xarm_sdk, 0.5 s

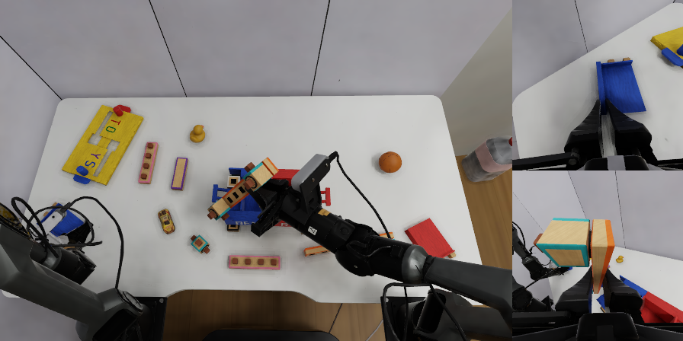R 238 33 269, 60 78 -18, 70 -62 -35, 15. L 184 546 17, 41 62 -67, 83 -56 -1, 9. Camera 12 8 854, 40 3 -92, 0 -100 -4
right.set_servo_cartesian([238.2, 33.3, 269.3, -117.5, -66.6, -12.1])
right.set_gripper_position(131)
left.set_servo_cartesian([183.9, 546.5, 16.5, -179.2, -48.3, 55.2])
left.set_gripper_position(74)

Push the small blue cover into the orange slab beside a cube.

right.set_servo_cartesian([238.2, 33.3, 269.4, -117.5, -66.7, -12.1])
right.set_gripper_position(0)
left.set_servo_cartesian([204.8, 547.8, 75.9, -180.7, -53.8, 53.2])
left.set_gripper_position(0)
